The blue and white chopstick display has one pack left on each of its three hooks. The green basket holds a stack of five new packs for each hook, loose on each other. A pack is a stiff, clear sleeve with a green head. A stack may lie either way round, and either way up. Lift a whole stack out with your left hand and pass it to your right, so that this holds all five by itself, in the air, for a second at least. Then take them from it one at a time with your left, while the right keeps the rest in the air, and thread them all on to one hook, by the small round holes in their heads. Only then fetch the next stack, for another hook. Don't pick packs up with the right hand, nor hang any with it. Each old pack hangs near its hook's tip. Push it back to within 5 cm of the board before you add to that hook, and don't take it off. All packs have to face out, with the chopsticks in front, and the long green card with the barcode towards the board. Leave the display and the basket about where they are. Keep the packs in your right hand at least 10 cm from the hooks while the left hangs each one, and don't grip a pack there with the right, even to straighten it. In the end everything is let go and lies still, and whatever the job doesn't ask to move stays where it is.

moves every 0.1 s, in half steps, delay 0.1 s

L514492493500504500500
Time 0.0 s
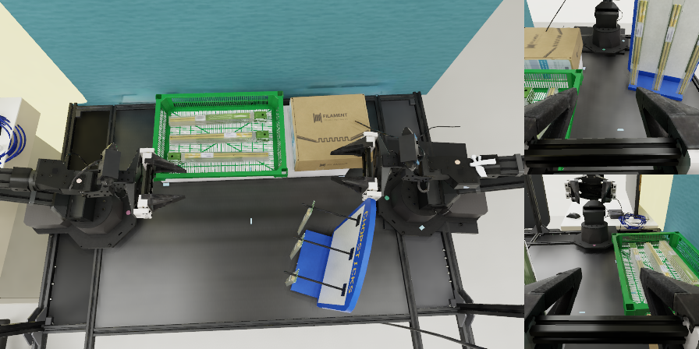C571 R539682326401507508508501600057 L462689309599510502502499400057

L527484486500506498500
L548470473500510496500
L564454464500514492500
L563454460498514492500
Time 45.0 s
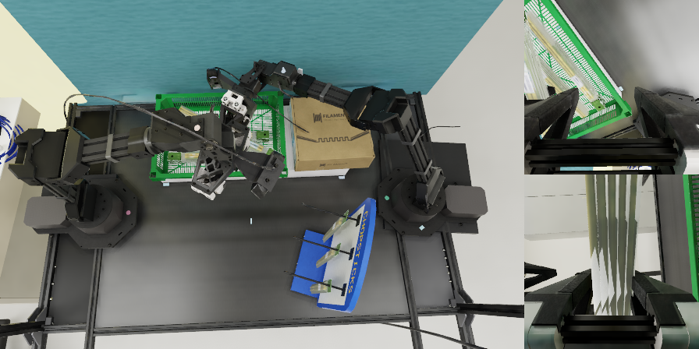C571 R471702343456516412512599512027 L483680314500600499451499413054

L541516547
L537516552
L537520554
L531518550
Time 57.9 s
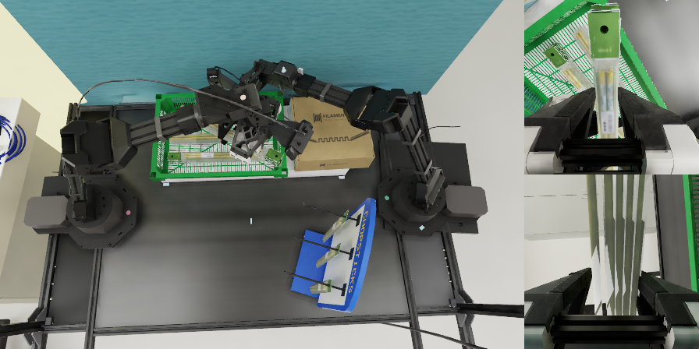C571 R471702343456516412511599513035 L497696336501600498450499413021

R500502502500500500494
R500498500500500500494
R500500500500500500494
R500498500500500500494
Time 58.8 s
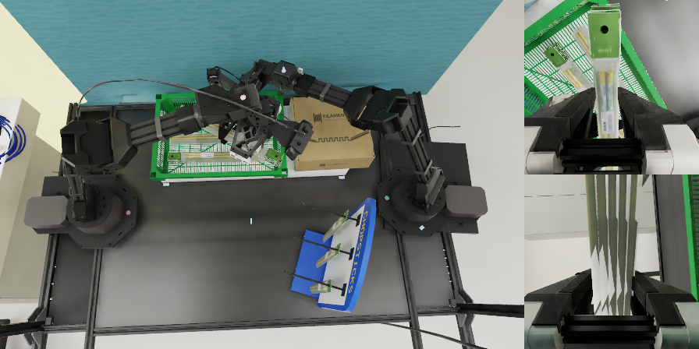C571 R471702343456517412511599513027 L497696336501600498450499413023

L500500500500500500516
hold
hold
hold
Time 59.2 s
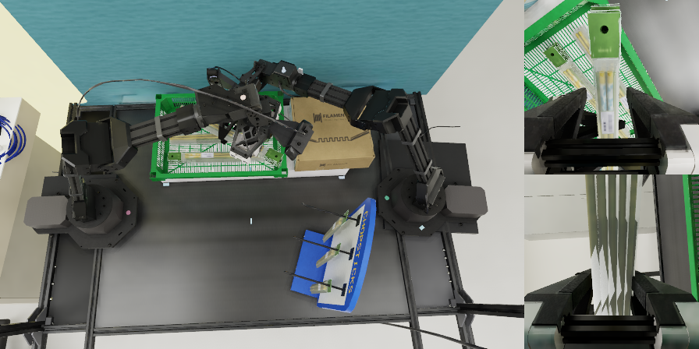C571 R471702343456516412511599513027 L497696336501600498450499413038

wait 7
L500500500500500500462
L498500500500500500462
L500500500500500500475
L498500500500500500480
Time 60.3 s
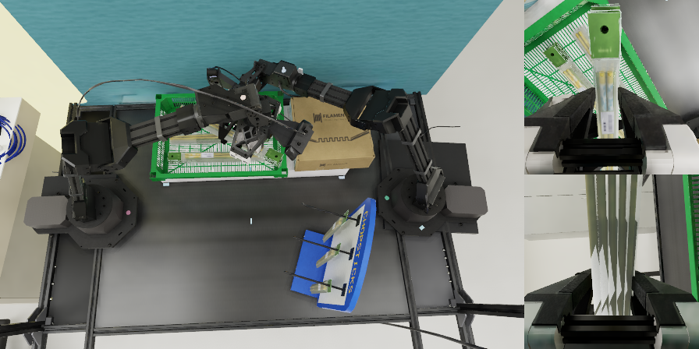C571 R471702343456516412511599513027 L497696336501600498450499413021

L500500498500502500480
L498500500500500500480
R500500500500500500522
R500500498500500500522
R500500500500500500514
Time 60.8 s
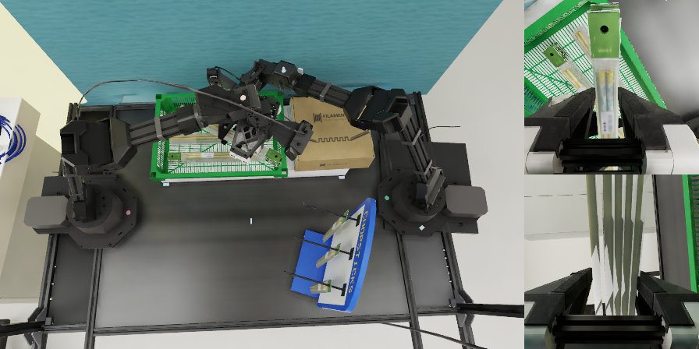C571 R471702343456517412511599513047 L497696336501600498450498413021

hold
hold
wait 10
R500500500500500500495
R500500500500500500495
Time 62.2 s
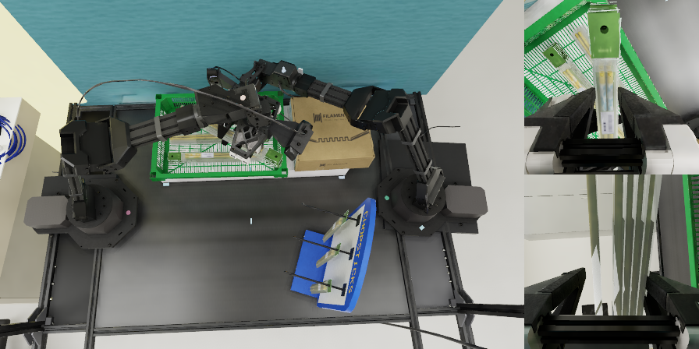C571 R471702343456516412511599513047 L497696335501600498450499413021

R500500500500500500494
R500500500500500500494
R500500500500500500494
R500498500500500500494
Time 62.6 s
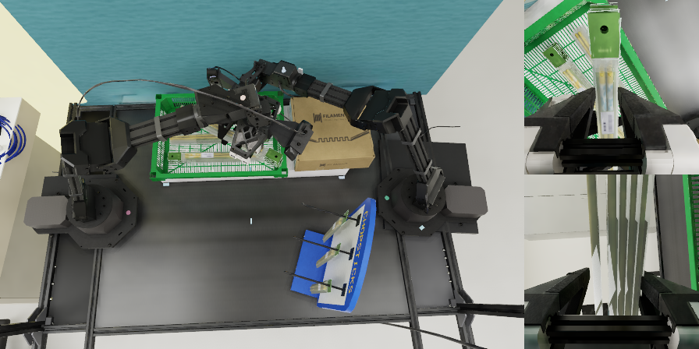C571 R471702343456516412511599513039 L497696335501600498450499413021

R500498500500500500494
R500500500500500500494
R500500500500500500494
R500500500500500500494
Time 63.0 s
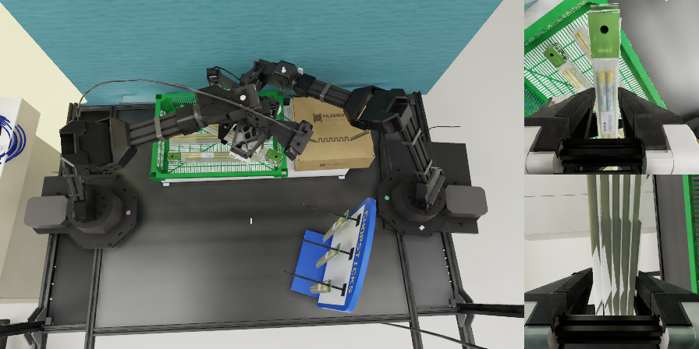C571 R471702343456516412512599513030 L497696335501600498450499413021

R500500500500500500494
R500500500500500500494
R500500500500500500494
R502500500500500500495
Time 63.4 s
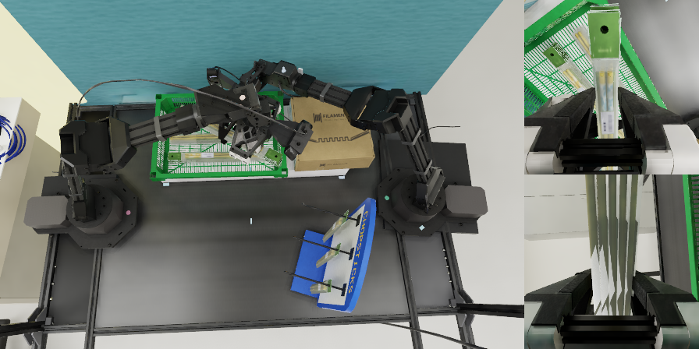C571 R471702343456516412512599513027 L497696335501600498450499413021

R500500498500500500507
L500502500500500500519
L500502500500500500519
L500502500500500500516
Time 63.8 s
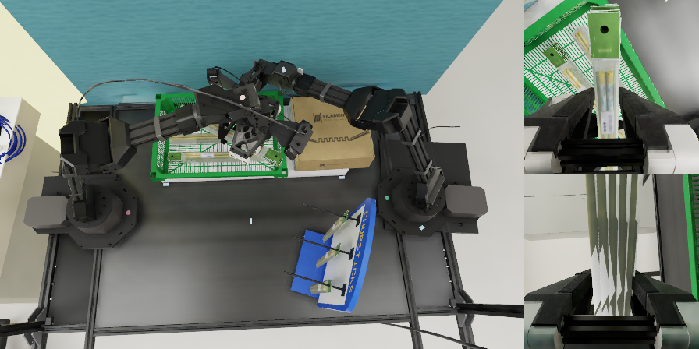C571 R471702343456516412512599513027 L497696335501600498450499413036

L500500500
hold
hold
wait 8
L500500500500500500462
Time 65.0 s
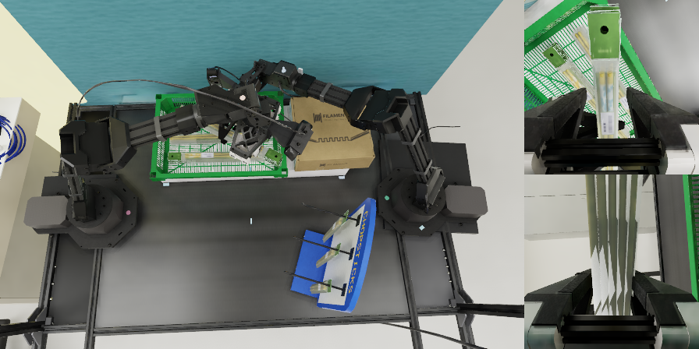C571 R471702343456516412512599513027 L497696335501600498450499413039

L500500502500500500462
L502500500500500500475
L500500500500500500480
L500500500500500500480
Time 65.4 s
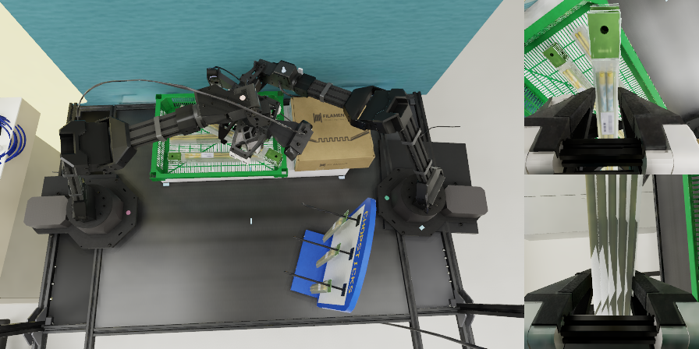C571 R471702343456516412512599513027 L497696335501600498450499413021

L502500500500500500480
R500498500502500500522 L502500500
R500500500500500500522 L500498500
R500500502500500502514
hold
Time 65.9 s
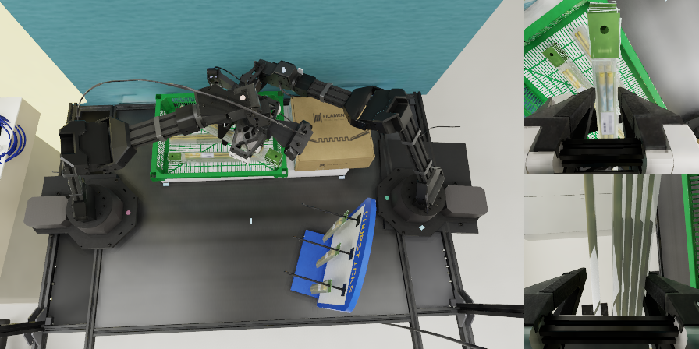C571 R472702343456517412512598513049 L497696335501600498450498413021

hold
hold
hold
hold
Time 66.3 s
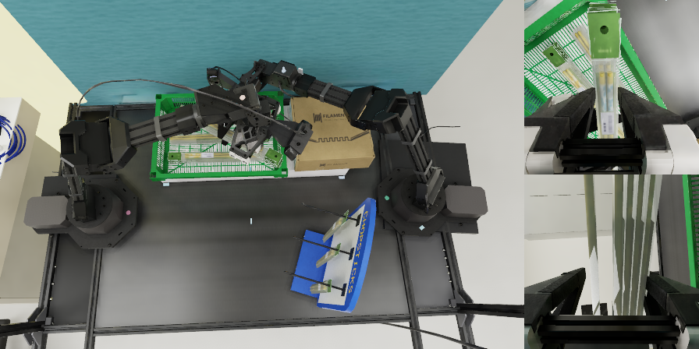C571 R471702343456516412511599513049 L497696335501600498450499413021

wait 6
R500500500500500500495
R500500500500500498495 L500504500
R500500500500500500494
R500502500500500498494
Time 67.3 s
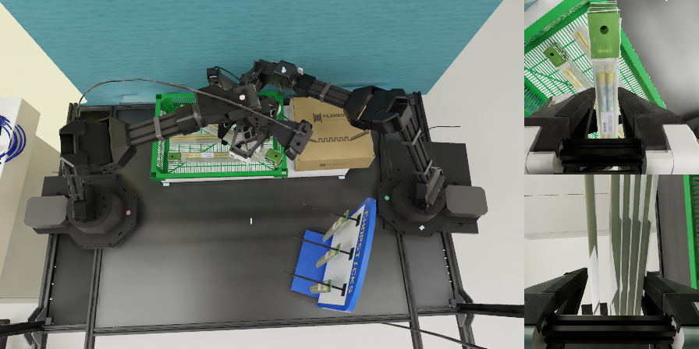C571 R471701343456516412511599513044 L497696335501600498450499413021

R500500500500500498494
R500502500500500498494
R500500500500500500494
R500498500500500500494
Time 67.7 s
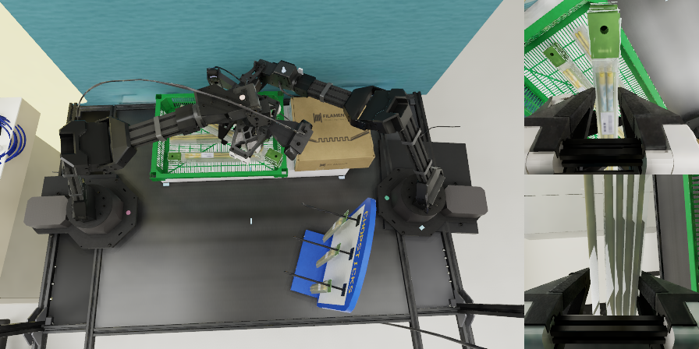C571 R472702343456516412511599513035 L497696335501600498450499413021

R500500500500500500494
R500500500500500500494
R500502500500500500494
R498502498500500500494
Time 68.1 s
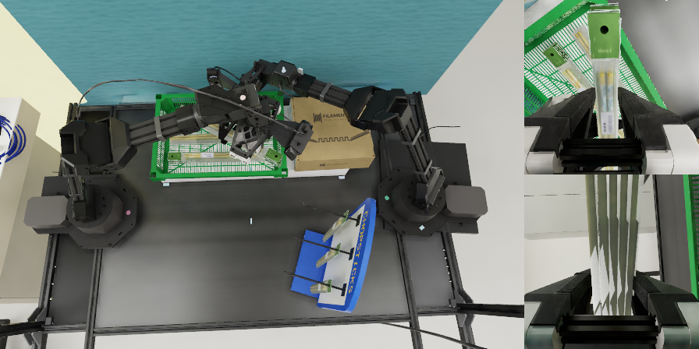C571 R472702343456516412511599513028 L497696335501600498450499413021

R500500502500500500494
R500500502500500500495
R500500500500500500507
L500498500500500500519
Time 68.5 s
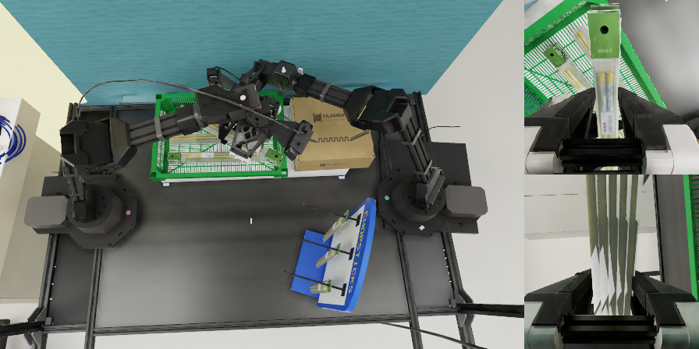C571 R472702343456516412511599513027 L497696335501600498450499413021

L500500502500500500519
L500498500500500500516
hold
hold
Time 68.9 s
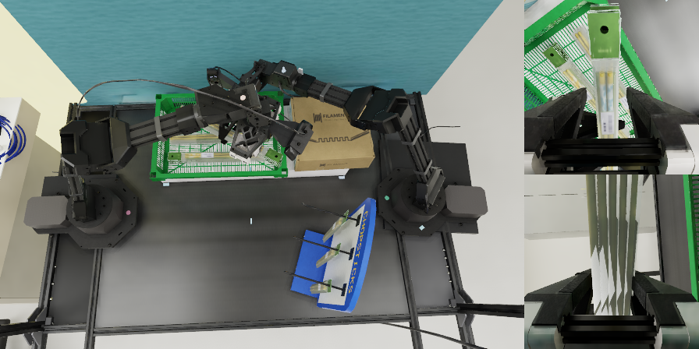C571 R472702343456516412511599513027 L497696335501600498450499413038

hold
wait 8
L502502498500498500510
L506506496502496500510
L506504496502498500506
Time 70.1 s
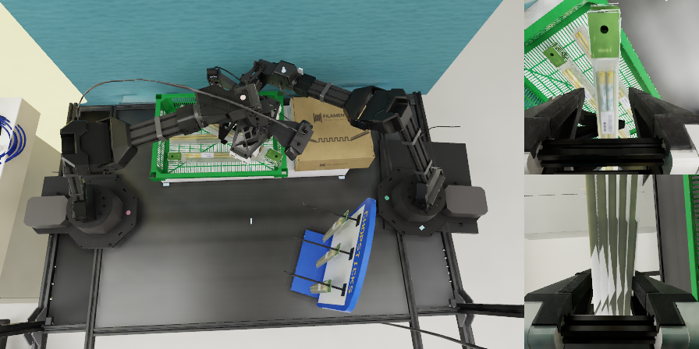C571 R472702343456516412511599513027 L497696336501600498451499413047

L504504496
L502500496
hold
L502500496
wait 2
L500500496
hold
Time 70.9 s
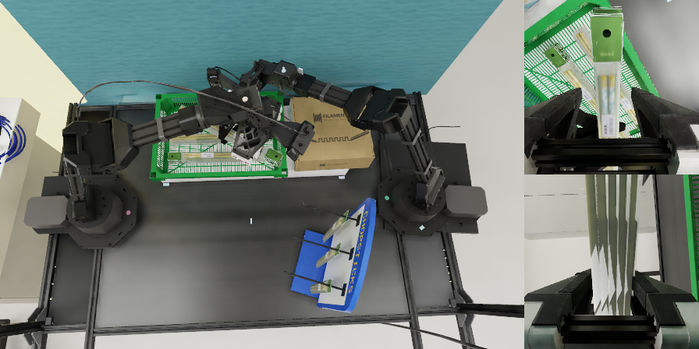C571 R472702343456516412511599513027 L498697335501600499451499413048

hold
hold
hold
L500500500500500498460
L500500500500500500460
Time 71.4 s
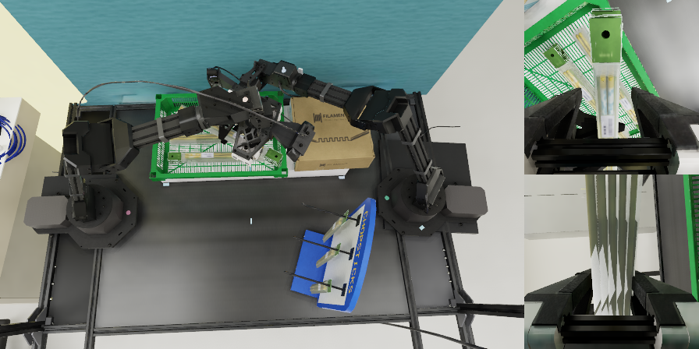C571 R472702343456516412511599513027 L498697335501600499451499413035

L498500500500500500465
L496500500500500500480
L496500500500500500480
L496500500500500500480
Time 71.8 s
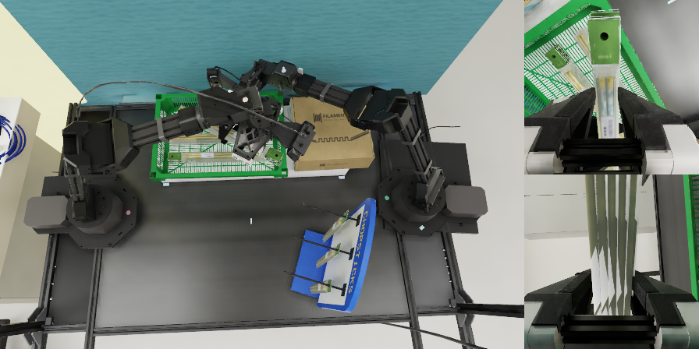C571 R472702343456517412511599513027 L498697335501600499451500413021

R500500500500500500522
R498502500500500500522
R500502500500500500514
L500494500
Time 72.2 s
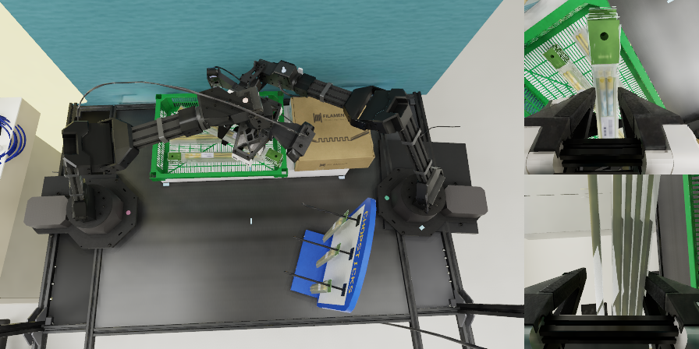C571 R472702343456517412511599513049 L498697335501600499451499413021

L500494500
L500496500
L500496500
L491500483
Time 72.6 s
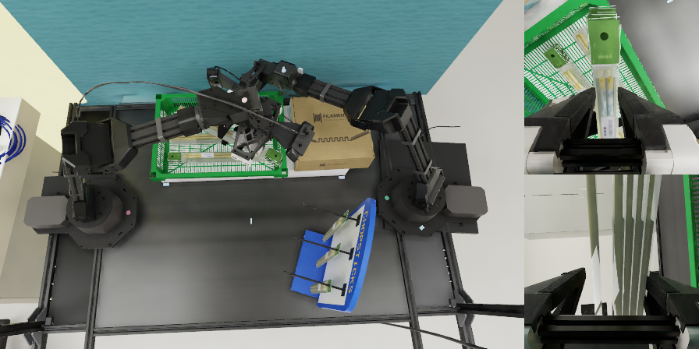C571 R472701343456516412511599513049 L498697335501600499451500413021

L482502467
L473504442
L470506426500500498490
L479506447
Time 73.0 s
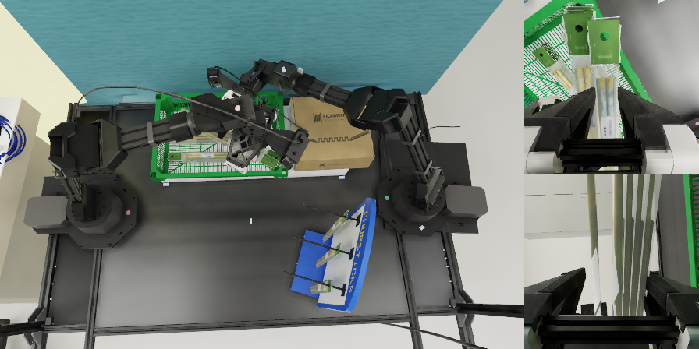C571 R472701343456516412511599513049 L494697327502600499452500412021

R500500500500500500495 L515504455501498486490
R500500500500500498495 L547506459504494474490
R500500500500500498494 L565500458504492464490
R500502500500500498494 L567494452506494460490
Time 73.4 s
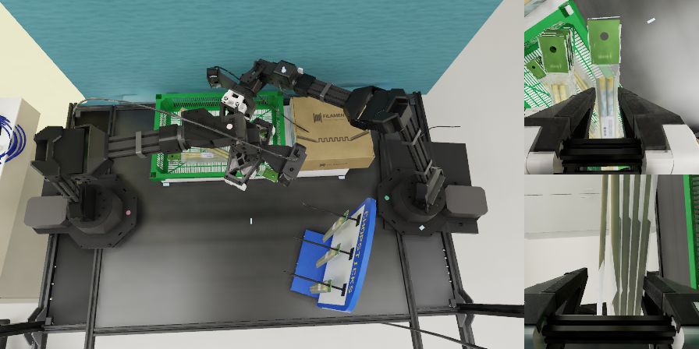C571 R472701343456516412511599513044 L500697320516599501455508411021

R500500500500500498494 L562482462507490458490
R500502500500500498494 L558476467507488458490
R500500500498500500494 L552470473505488458490
R500500500500500500494 L546466475503488458490
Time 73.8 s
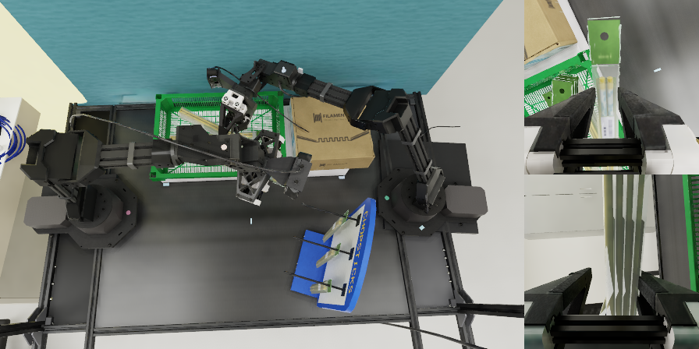C571 R472702343456517412511599513035 L510693314540591506465522409021

R500500500500500500494 L539460478503488456490
R500498500500500500494 L535458482503490456490
R498500498500500500494 L527458486501490456490
R498500500500502500494 L523458487499492458490
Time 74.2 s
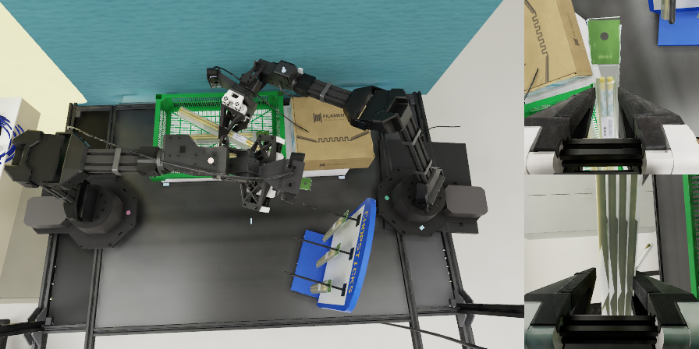C571 R472702343456517412511599513026 L517685310562578511479530407021

R500500500500500500494 L519460491499494458490
R500500500500500500494 L515462491497496456490
R500500500500500500494 L511466491495498456490
R500500500500500500495 L507468488495500456490
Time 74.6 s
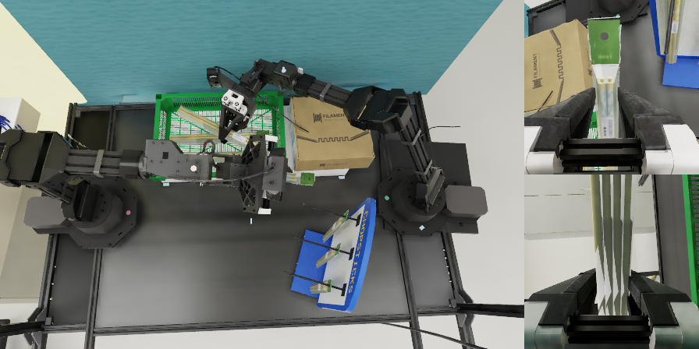C571 R472702343456517412511599513021 L520677309580558512492531405021

R500500502500500500495 L503478486493506457490
R500500500500500500507 L499488484490510459490
L497502482488514461490
L495510482486518463490
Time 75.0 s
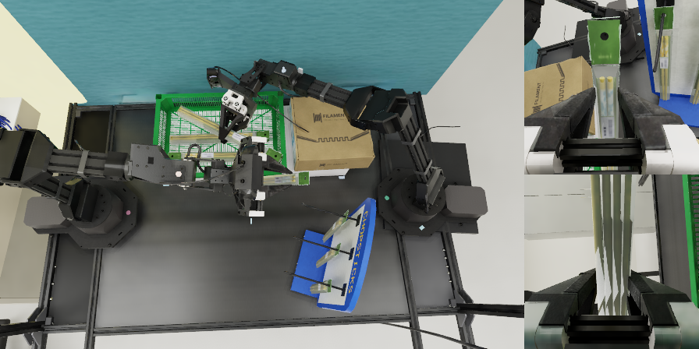C571 R472702343456517412511599513021 L519672305593536505495526404021

L493526486484520467490
L493532488482518471490
L494530492487514483490
L493538490487520485490
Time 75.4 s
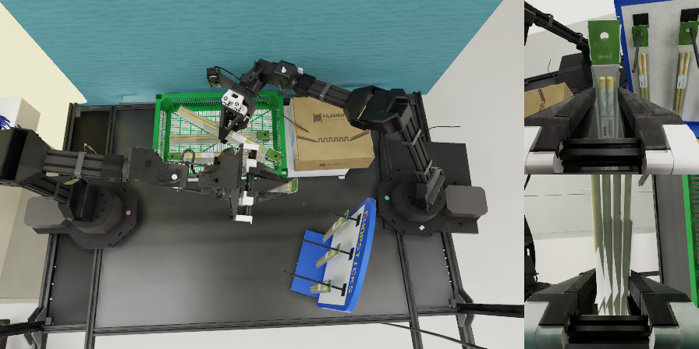C571 R472702343456517412511599513021 L517673301598517492489517402021

L491550485485526483490
L493560486479528479490
L499568490475524482490
L502560496481514491490
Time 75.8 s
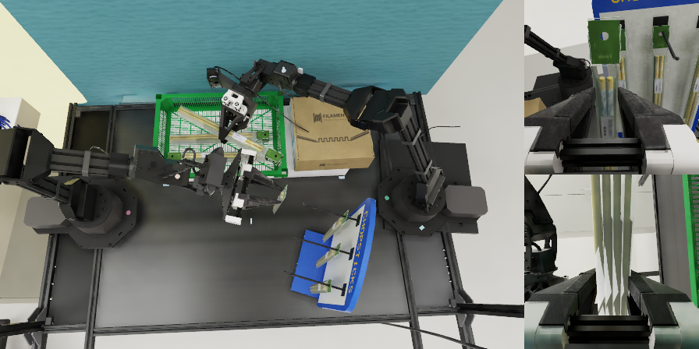C571 R472702343456517412511599513021 L514678297597502475475509404021

L514546497488506497490
L524542495494502502490
L528540494
L529534492
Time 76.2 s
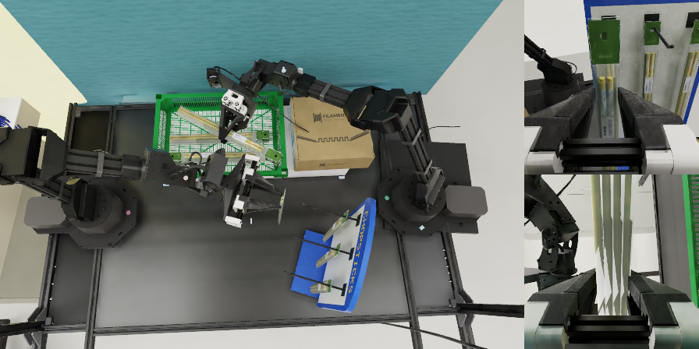C571 R472702343456517412511599513021 L516683297596498472472504404021

L527526492
L527522492500502500490
L527520492
L525520491498502500490
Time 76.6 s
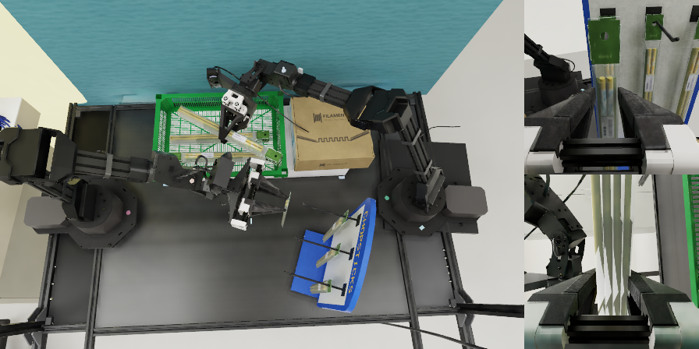C571 R472702343456517412511599513021 L518685296596498472472504404021

L520518493
L518514495
L514514497
L512514499
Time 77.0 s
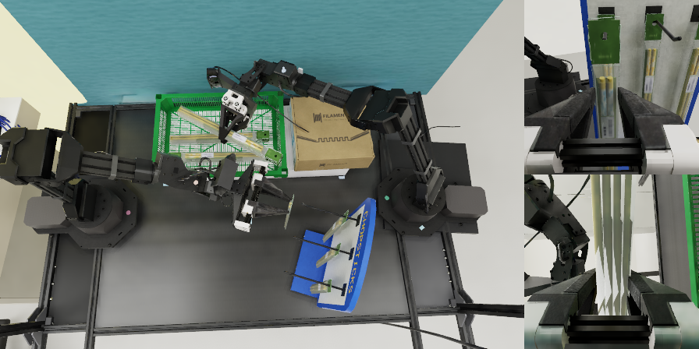C571 R472702343456517412511599513021 L519685295596498472472503404021

L512512497
L512514499
L508510498
L504504500
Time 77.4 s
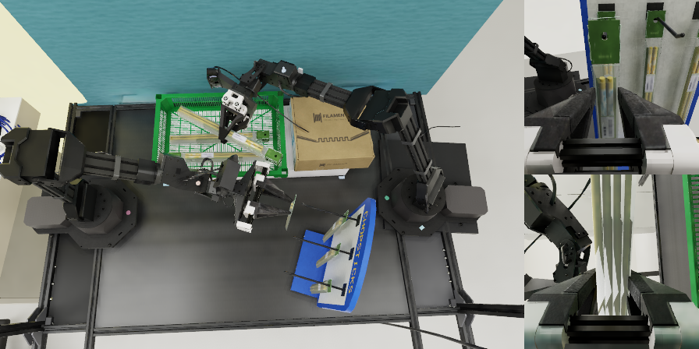C571 R472702343456517412511599513021 L521687295596498471471503404021

hold
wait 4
L506502498
L512502499
L510502497
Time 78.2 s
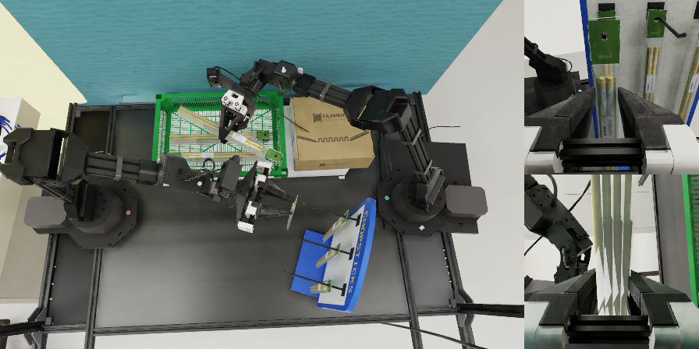C571 R472702343456517412511598513021 L522687294596498471471503404021

L510504499
L512508497
L512508497
L514508497
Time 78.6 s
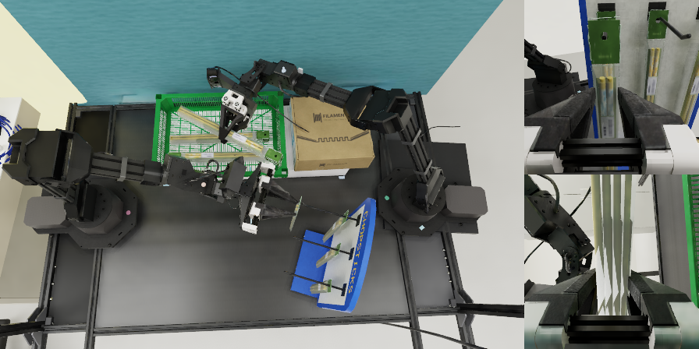C571 R472702343456517412511598513021 L524687294596498471471503404021

L514506497
L512506497
L506504498
hold
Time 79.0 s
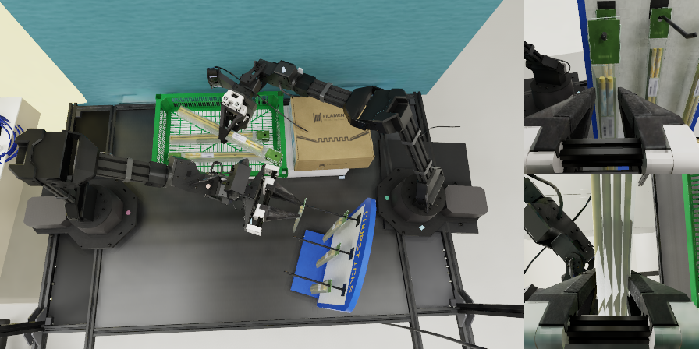C571 R472702343456517412511598513021 L526688293596498471471503404021

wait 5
L504502498
L512506495
L520504493
L527504492
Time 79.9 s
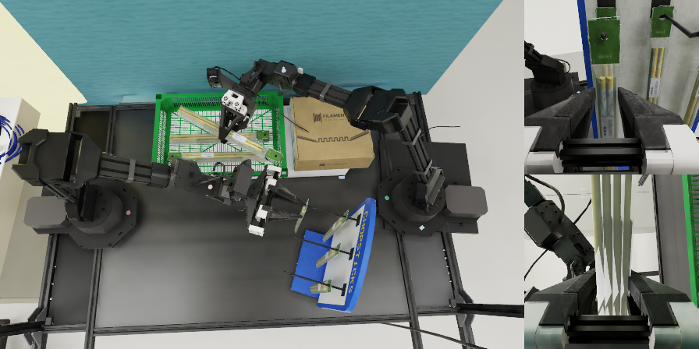C571 R472702343456517412511598513021 L528689293596498471471503404021

L527500492
L525500491
L514500495500500500514
L506498500500500500512
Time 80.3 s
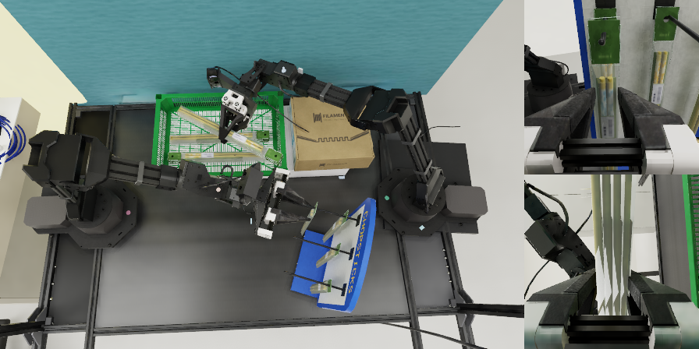C571 R472702343456517412511598513021 L532689291596498471471503404022

L502498502500500500510
hold
hold
hold
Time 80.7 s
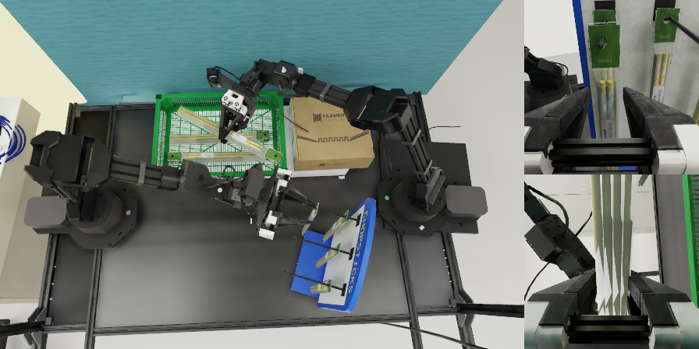C571 R472702343456517412511598513021 L532689291596498471471503404032

L481500509500500500517
L463500514500500500517
L457502513507494510510
L463500514515486519500
